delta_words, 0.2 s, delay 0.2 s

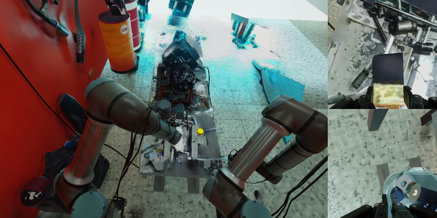R 517 1192 502, -22 97 3, -95 -22 22, 8. L 38 1024 665, 6 99 11, 96 -9 27, 53. Camera 1123, 2 76 64, 100 -2 0

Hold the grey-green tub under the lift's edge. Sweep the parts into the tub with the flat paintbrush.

R right 0 tipaway 0 close 8 L left 94 down 23 away 10 tipaway 7 cw 3 tipleft 7 close 39
